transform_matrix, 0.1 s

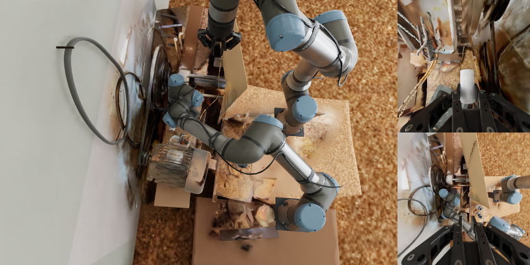R 456 -283 693, 0 1 -100, -100 5 0, 26. L 661 -213 66, 10 45 -89, 98 -19 2, 35. Camera 487 198 1403, 2 -26 -97, -100 -7 0
right matrix: -0.050 -0.999 -0.001 0.456 -0.999 0.050 0.006 -0.283 -0.006 0.001 -1.000 0.693; gripper: 0.026
left matrix: 0.162 0.981 0.104 0.661 0.874 -0.191 0.446 -0.213 0.458 0.019 -0.889 0.066; gripper: 0.035

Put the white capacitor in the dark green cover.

left matrix: 0.427 0.893 0.146 0.612 0.785 -0.446 0.431 -0.252 0.450 -0.069 -0.890 0.073; gripper: 0.000
